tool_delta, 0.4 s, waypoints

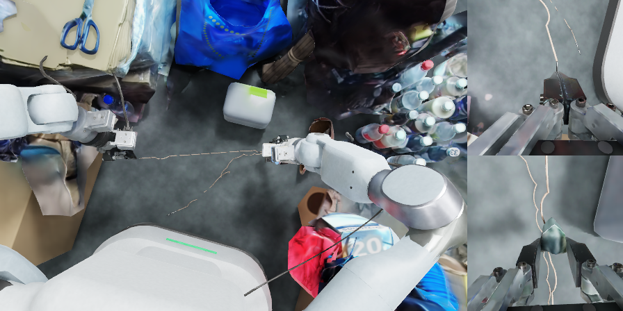R 128 1115 93, -31 94 12, -5 -14 99, 27. L -284 926 51, 30 91 -29, -2 -30 -95, 1. Camera 1203, 0 100 6, 100 0 0

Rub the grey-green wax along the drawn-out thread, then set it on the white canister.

R561499499501502500473 L500500500500500500499
